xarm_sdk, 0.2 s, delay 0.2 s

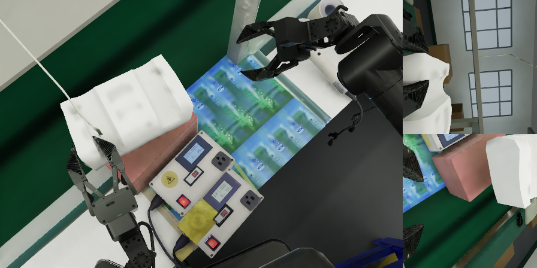R 557 -218 247, 37 64 -67, 93 -25 27, 66. L 469 168 327, 99 10 8, 10 -99 -8, 41. Camera 174 41 1142, 26 -11 -96, -39 -92 0
right.set_servo_cartesian([556.7, -218.0, 247.0, 157.9, -43.6, 90.5])
right.set_gripper_position(589)
left.set_servo_cartesian([469.1, 168.0, 326.7, -44.5, -83.6, -129.6])
left.set_gripper_position(365)

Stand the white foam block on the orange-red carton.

right.set_servo_cartesian([556.6, -218.0, 246.8, 157.9, -43.6, 90.5])
right.set_gripper_position(596)
left.set_servo_cartesian([439.9, 169.3, 291.3, -193.5, -88.5, 29.4])
left.set_gripper_position(0)
